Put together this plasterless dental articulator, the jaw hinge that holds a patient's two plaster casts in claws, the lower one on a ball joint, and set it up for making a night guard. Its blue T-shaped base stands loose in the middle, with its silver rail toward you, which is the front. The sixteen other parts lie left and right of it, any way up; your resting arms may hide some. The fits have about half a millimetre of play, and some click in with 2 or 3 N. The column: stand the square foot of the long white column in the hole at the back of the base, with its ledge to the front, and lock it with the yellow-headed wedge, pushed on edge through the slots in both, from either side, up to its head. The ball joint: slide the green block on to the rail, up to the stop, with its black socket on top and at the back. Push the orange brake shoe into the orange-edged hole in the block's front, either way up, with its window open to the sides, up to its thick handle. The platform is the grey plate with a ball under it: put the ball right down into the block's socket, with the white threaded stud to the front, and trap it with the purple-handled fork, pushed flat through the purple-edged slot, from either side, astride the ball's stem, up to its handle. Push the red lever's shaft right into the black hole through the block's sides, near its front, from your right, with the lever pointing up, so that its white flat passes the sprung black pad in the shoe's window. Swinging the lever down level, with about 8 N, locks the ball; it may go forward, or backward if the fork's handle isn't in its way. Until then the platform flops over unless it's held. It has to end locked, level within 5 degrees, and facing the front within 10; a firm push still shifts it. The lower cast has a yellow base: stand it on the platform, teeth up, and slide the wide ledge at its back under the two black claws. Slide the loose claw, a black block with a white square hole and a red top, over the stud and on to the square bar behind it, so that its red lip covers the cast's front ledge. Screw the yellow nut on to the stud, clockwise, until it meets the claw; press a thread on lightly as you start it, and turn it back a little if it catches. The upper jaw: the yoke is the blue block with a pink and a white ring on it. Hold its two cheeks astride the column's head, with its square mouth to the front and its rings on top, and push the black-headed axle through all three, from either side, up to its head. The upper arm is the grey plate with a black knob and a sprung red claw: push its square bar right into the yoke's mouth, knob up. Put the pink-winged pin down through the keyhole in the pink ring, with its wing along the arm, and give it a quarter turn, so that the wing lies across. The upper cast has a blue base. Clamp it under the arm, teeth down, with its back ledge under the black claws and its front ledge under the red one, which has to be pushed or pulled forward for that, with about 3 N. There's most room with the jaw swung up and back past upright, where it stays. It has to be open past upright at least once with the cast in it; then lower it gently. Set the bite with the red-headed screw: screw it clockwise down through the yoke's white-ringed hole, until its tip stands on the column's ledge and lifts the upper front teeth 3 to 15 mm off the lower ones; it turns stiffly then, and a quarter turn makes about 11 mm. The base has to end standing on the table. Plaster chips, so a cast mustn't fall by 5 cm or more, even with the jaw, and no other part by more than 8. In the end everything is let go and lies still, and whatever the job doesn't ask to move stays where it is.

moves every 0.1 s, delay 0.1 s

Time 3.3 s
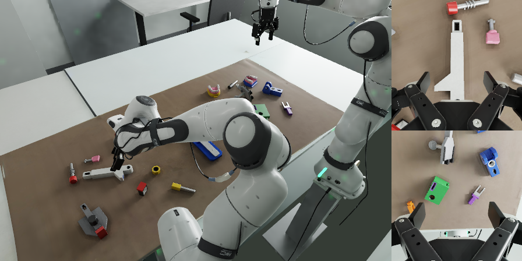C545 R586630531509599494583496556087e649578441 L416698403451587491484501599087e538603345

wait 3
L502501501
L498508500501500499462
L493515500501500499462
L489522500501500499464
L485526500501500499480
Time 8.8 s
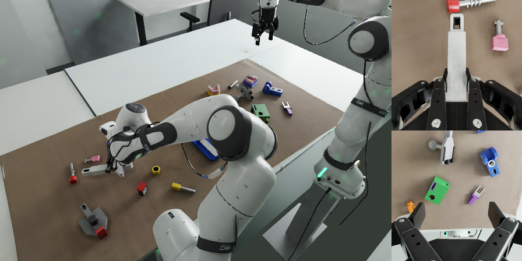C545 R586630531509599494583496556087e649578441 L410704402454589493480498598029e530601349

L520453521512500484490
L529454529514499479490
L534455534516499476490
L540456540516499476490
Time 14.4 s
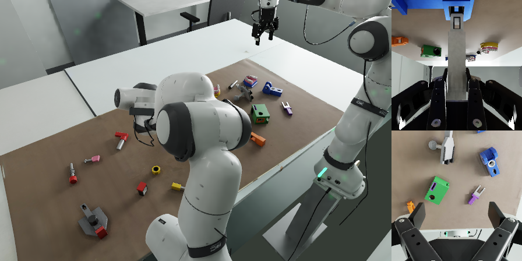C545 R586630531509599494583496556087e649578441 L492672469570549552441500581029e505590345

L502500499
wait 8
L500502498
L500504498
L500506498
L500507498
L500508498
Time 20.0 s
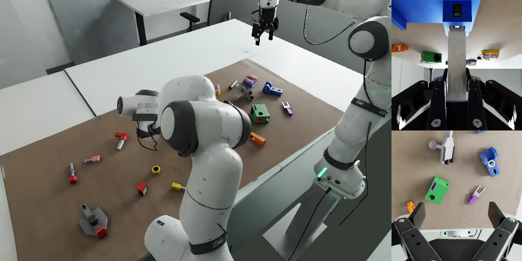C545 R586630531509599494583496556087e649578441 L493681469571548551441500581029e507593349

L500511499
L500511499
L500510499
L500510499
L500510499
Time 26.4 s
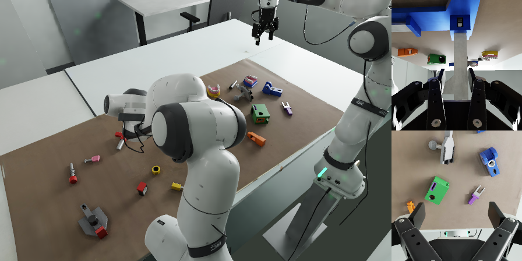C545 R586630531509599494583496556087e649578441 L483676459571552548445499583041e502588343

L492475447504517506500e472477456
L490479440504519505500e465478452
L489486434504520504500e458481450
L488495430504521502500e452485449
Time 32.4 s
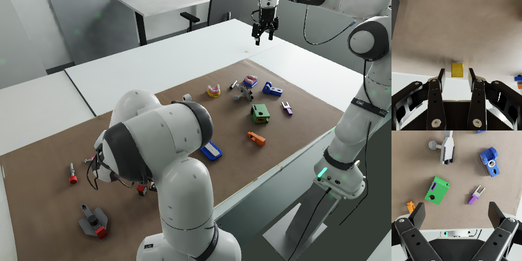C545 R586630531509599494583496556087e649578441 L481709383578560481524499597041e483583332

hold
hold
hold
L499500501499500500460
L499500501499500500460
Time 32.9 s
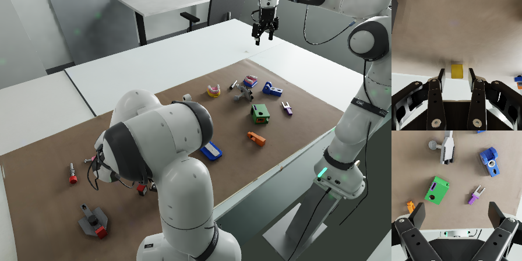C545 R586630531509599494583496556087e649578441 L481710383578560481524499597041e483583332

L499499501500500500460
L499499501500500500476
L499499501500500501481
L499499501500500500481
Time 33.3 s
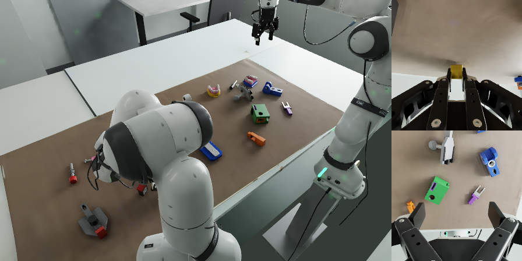C545 R586630531509599494583496556087e649578441 L481710383578560481524499597018e483583332

L499499501500500500481
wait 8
L501493500
L501487500
L501465499
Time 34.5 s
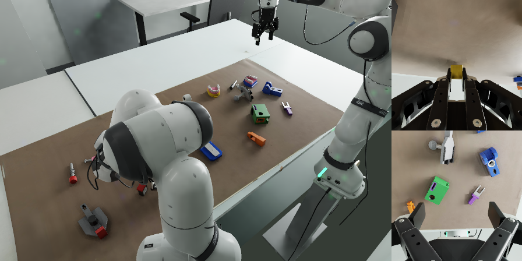C545 R586630531509599494583496556087e649578441 L481710384577560481524499597018e483583331

L501445499
L500427497
L500418494
L500437492
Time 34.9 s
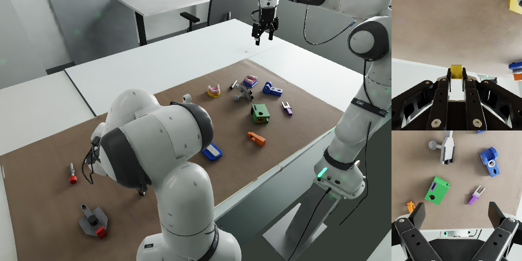C545 R586630531509599494583496556087e649578441 L481697386579558481524499597018e483581326

L501461490500500503490
L501484489499500503490
L502497489497501503490
L503502488497501502490
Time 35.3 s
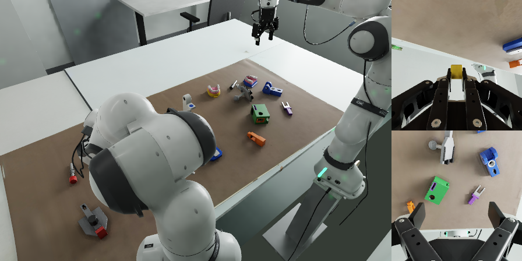C545 R586630531509599494583496556087e649578441 L481684386579559484523497597018e483579315

L502502488497501502490
L502500491
L502498495
L502497498
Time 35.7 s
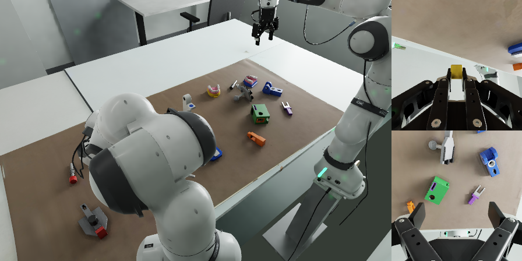C545 R586630531509599494583496556087e649578441 L481686384578560481524500597018e483578315

L501496499
L501497500
hold
hold
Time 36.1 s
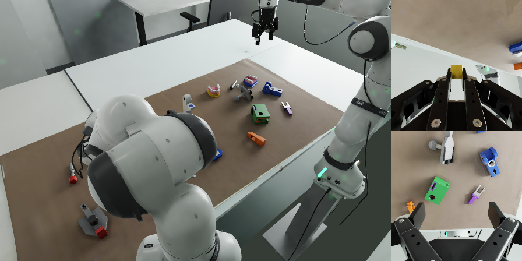C545 R586630531509599494583496556087e649578441 L481684383578560481524500597018e483578313

L499503501
L499503501
L499502501
L499502501
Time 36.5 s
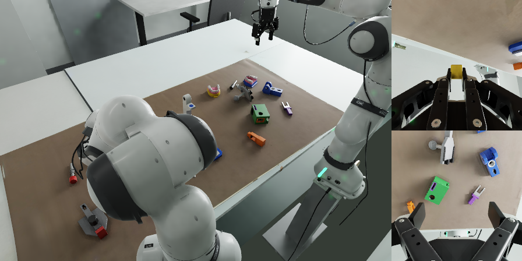C545 R586630531509599494583496556087e649578441 L481684383578560482523500597018e483578312

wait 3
L499500503e500500501
L497498509502498502490e499500498
L494495518504496503490e498500494
L492489528507493505490e496499488
L491480539509489505490e492499481
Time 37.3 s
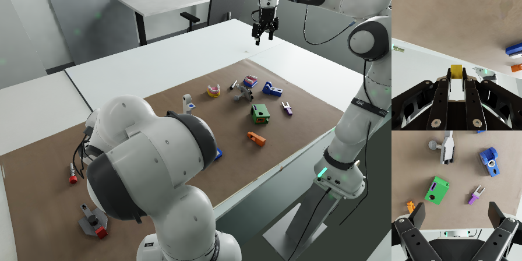C545 R586630531509599494583496556087e649578441 L480685386576563484522498598018e483578312

L490471549512486504490e488500475
L490464556514483501490e481502471
L490461561515480498490e474504471
L490461563514478495490e467507473
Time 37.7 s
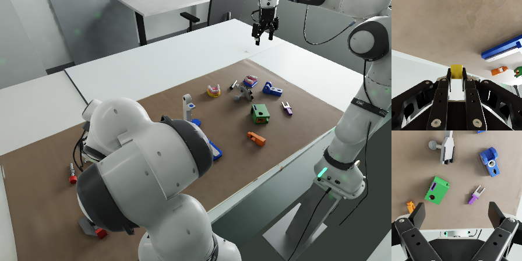C545 R586630531509599494583496556087e649578441 L476681399572570500511489599018e479578307

L490463563512476492490e461510477
L489467563510475488490e455514482
L489474561508475485490e451518489
L489484558505475482490e448521496
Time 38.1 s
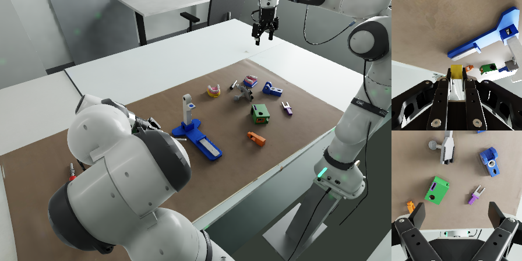C545 R586630531509599494583496556087e649578441 L472673417570567525487478597018e470581302

L489495554501476481490e447524504
L491507550498477480490e448527511
L493516546496479480490e451528516
L496523541494481481490e456529520
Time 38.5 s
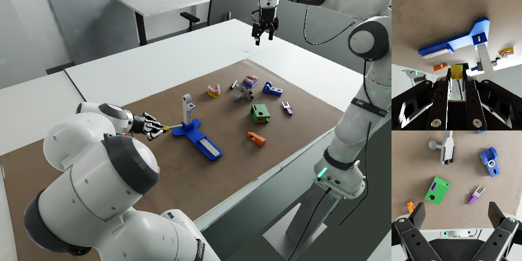C545 R586630531509599494583496556087e649578441 L469676432570558541462481591018e457586304

L497527536493483482490e461528522
L498527530493485485490e468525521
L498522525494487487490e475521518
L497513519496491490490e483515512
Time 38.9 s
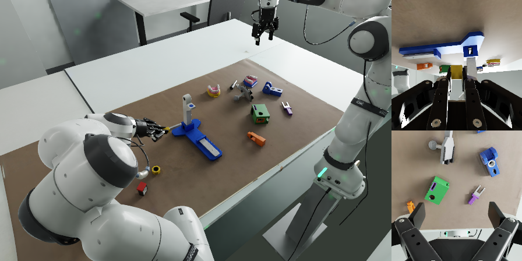C545 R586630531509599494583496556087e649578441 L469686440570553548447494585018e447593310

L496503514499493493490e489510507
L495496511500495494490
L494493509501496496490
L495493508501497496490
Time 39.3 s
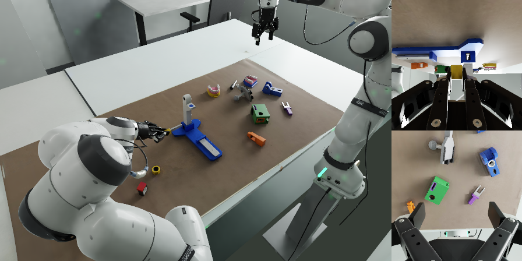C545 R586630531509599494583496556087e649578441 L469690443570552549444499583018e444596312

L495493508501497496490
L495493508501497496490
L496495506501498497490
L498496504
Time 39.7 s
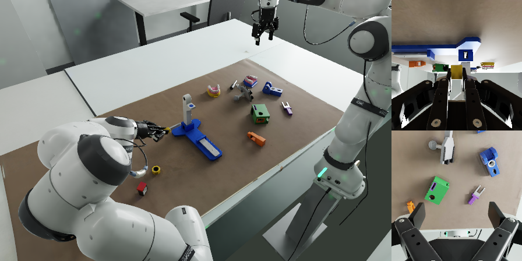C545 R586630531509599494583496556087e649578441 L468689444570550551442499581018e444596312

L500498502
L501499501
hold
hold
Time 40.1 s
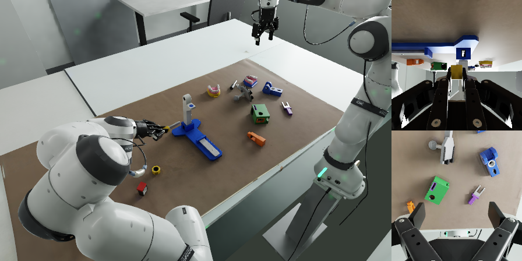C545 R586630531509599494583496556087e649578441 L468688445570549552441500581018e443596312

hold
hold
hold
L496514502
L492526504
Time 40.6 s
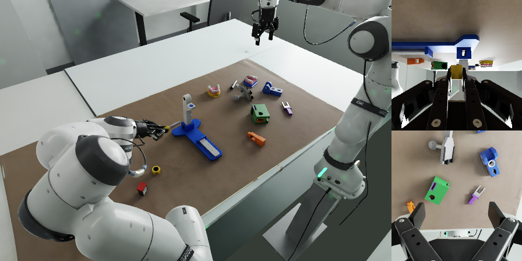C545 R586630531509599494583496556087e649578441 L468689445571548551441500581018e443597313

L492529505
L495530509
L498527511501501502490
L500524512502501503490
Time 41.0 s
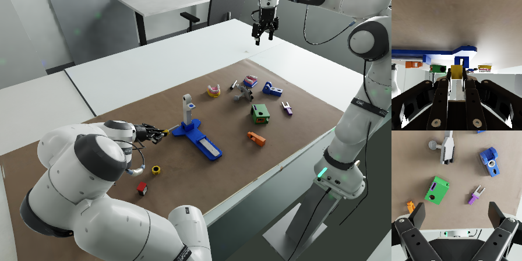C545 R586630531509599494583496556087e649578441 L466695445571549551440503580018e441599316

L500521511502501503490
L499517509502502504490
L499514507502502504490
L500511507502502504490
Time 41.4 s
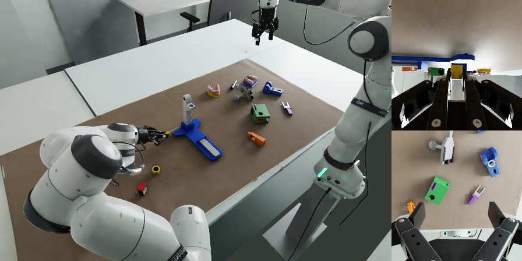C545 R586630531509599494583496556087e649578441 L467701449571548551440504580018e437604320

L501510507502502504490
L502509507502502504490
L502509507502502504490
L500508505502502504490
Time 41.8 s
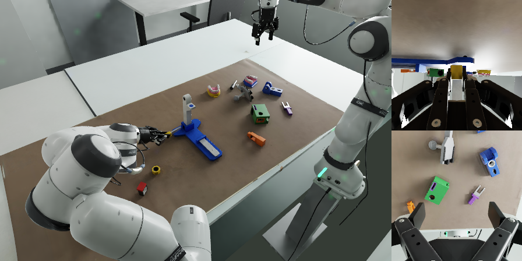C545 R586630531509599494583496556087e649578441 L469703450571548551440504580018e436606322

L499506503502501504490
L497505501502501504490
L496504501502501504490
L497504500502502504490
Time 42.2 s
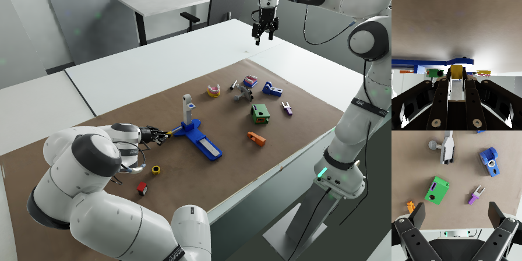C545 R586630531509599494583496556087e649578441 L469704451571548551440504580018e436607323

L497504500502502504490
L498503500502501503490
L499501501
L500500500
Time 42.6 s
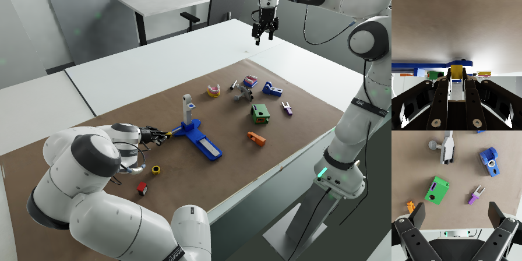C545 R586630531509599494583496556087e649578441 L468705451570549551441501581018e436607323

hold
hold
L500498499
hold
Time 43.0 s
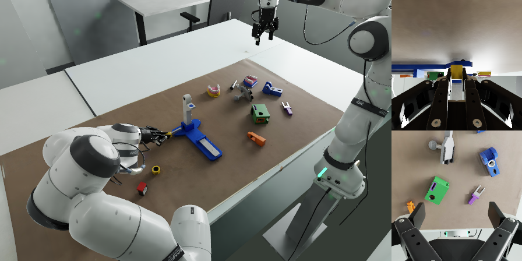C545 R586630531509599494583496556087e649578441 L469705452570549551441500581019e435607322

hold
hold
hold
L501501498
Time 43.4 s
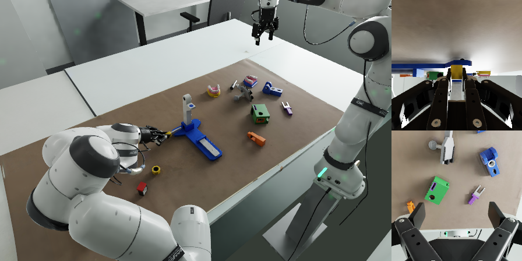C545 R586630531509599494583496556087e649578441 L468705452570549552441500581019e435607322

L502501499
L502501499
L502501499
L502501499
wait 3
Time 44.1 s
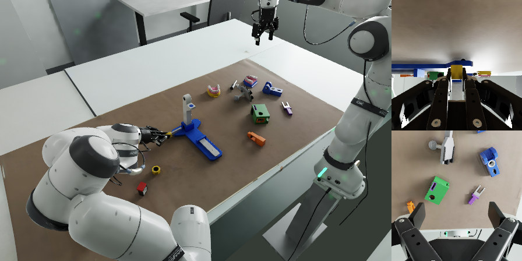C545 R586630531509599494583496556087e649578441 L469705451570549551441500581019e435607322

hold
hold
L499500500499501501490
L499501499
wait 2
L501501501
L502501502
L503501503
L504501503
L504501504
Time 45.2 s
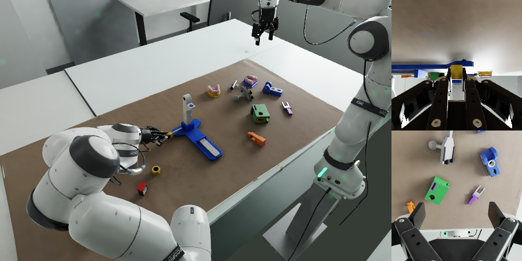C545 R586630531509599494583496556087e649578441 L469705451570550551442499581019e435607322

L504501505
L503501505
L503501506
L502501506
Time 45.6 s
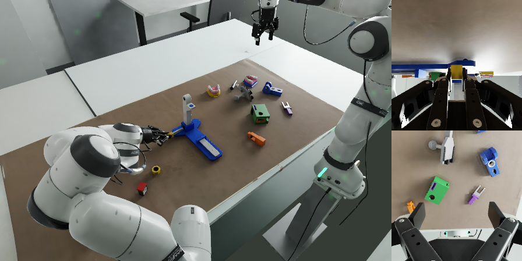C545 R586630531509599494583496556087e649578441 L470705451571550550443499582019e435607323

L501501506
L501501506
L501500507
L501500507
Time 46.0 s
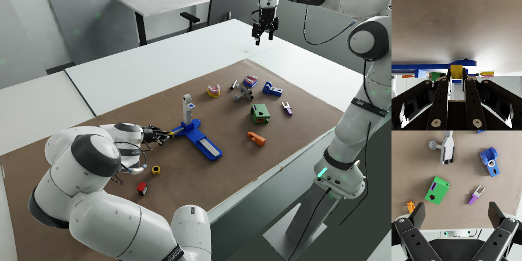C545 R586630531509599494583496556087e649578441 L471705452571550550443499582019e436607323

L501500506
L501500506
L501499506
L501499506
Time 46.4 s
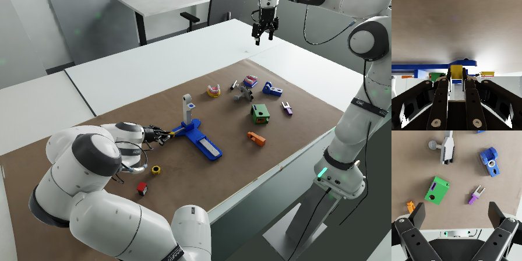C545 R586630531509599494583496556087e649578441 L472705452571550550443499582019e436607324

L501499506
L501499506
L501499506
L501499506
L501499505
L502499505
L501500502
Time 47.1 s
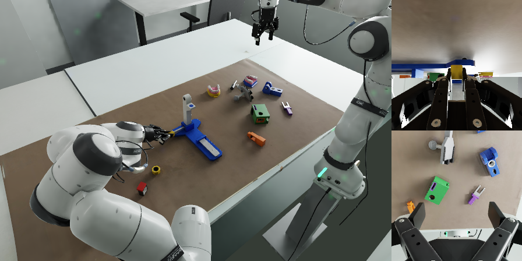C545 R586630531509599494583496556087e649578441 L472705454570551550442500581019e436607325

L498502499
L496502497
L496501497
L497500498
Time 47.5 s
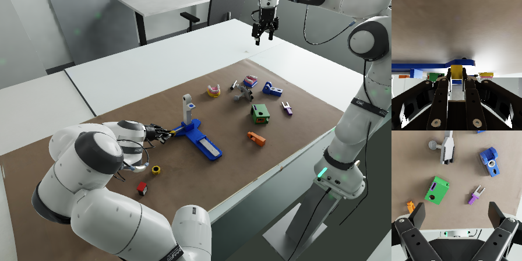C545 R586630531509599494583496556087e649578441 L473705454570551550442500581019e436608326

L498499498
L498498498
L498498498
L498498498
L499498499
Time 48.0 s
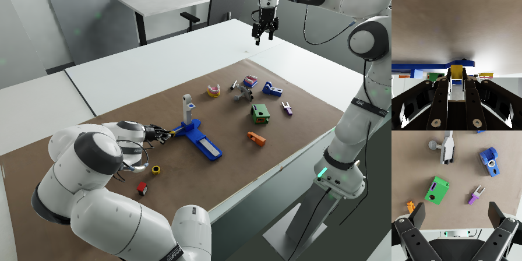C545 R586630531509599494583496556087e649578441 L472706454570551550442501581018e436608325

hold
hold
hold
hold
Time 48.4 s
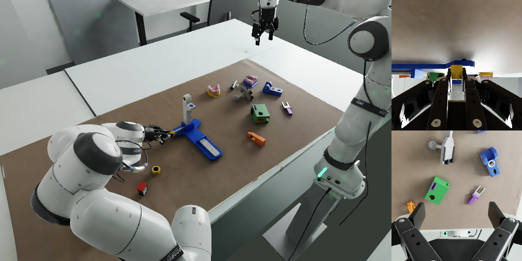C545 R586630531509599494583496556087e649578441 L472705454570550550442501581018e436608325

L502499501
L503499502
L504500502
L505500503
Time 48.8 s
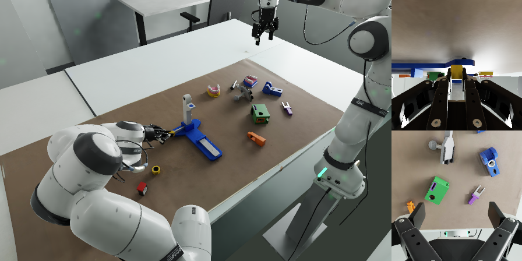C545 R586630531509599494583496556087e649578441 L472705454571550550442500581018e436608325

L504501503
L504502503
L505503503
L505503503
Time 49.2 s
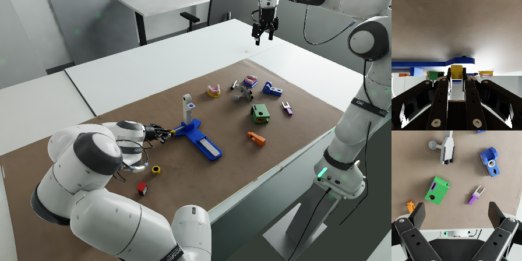C545 R586630531509599494583496556087e649578441 L473704454571550550442500581018e436608325

L506503503
L507503504
L507503505
L508503505
L508503505
L508503505
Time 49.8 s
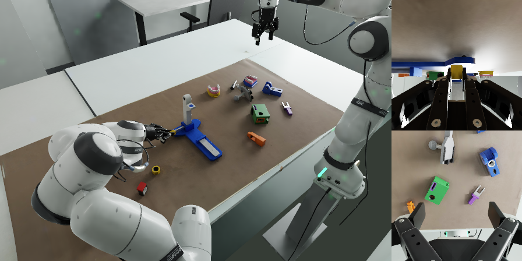C545 R586630531509599494583496556087e649578441 L473704455570550551442500581018e436608325

L507503505
L507503504
L506503504
L506503503
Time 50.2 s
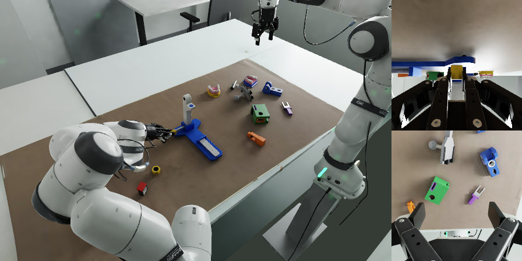C545 R586630531509599494583496556087e649578441 L474704455570550551442500581018e436608326

L506503503
L505503503
L503503502
L501502500
L500502499
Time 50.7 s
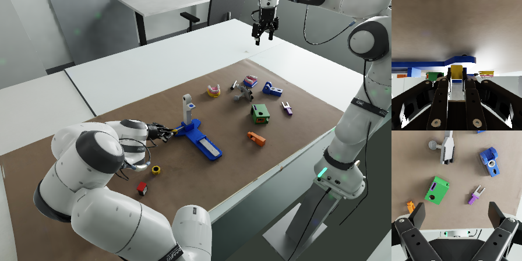C545 R586630531509599494583496556087e649578441 L475704456570550551442499581018e437608327

hold
hold
hold
hold
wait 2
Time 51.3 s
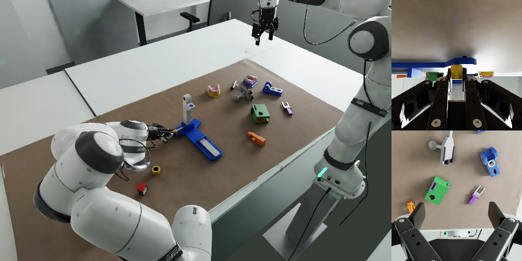C545 R586630531509599494583496556087e649578441 L475705456570550551441500581018e436608327

hold
L503499502
L506498504
L508498506
L509498507
L509499507
L509500506
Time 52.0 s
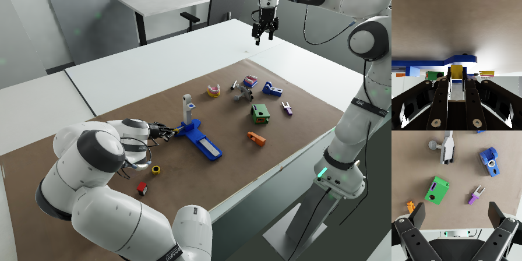C545 R586630531509599494583496556087e649578441 L477704458571550550442500581018e437608328

L509501506
L510501506
L510501507
L511501507
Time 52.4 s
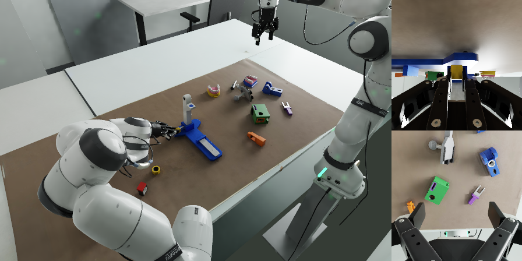C545 R586630531509599494583496556087e649578441 L479704459570551550442500582018e437608329

L511500507
L511500507
L510500506
L509500505
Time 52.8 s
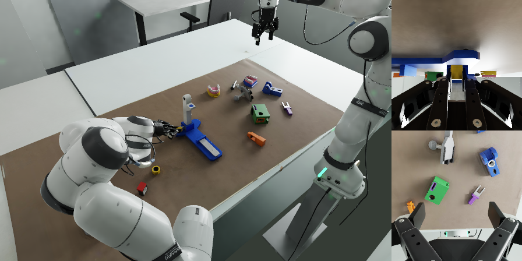C545 R586630531509599494583496556087e649578441 L482704461570551550442500582018e438609331

L508500505
L507500505
L507500504
L507500504
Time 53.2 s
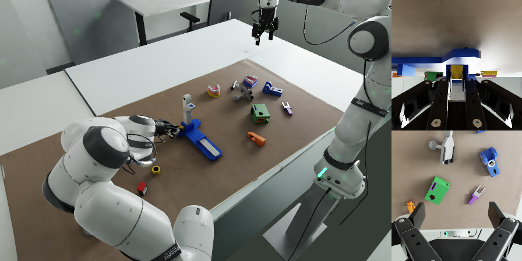C545 R586630531509599494583496556087e649578441 L483704462570551550442500582018e438609332

L506500503
L505500503
L505500502
L504500502
L504500502
L504500502
L504500502
L504500502
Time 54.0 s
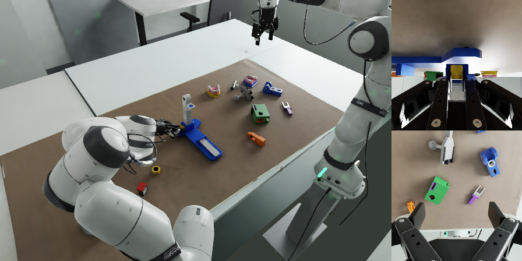C545 R586630531509599494583496556087e649578441 L483704462570551550442501581018e438609332

L504500502
L504500502
L504500502
L503500502
L503500502
L503500502
L503500501
L503500501
L503500501
L503500501
R507494505500495501500 L502500500
R514488511501490502500 L501500499
R522500515501487503500 L501500499500500500514
R528514516501487503500 L501500499500500500512
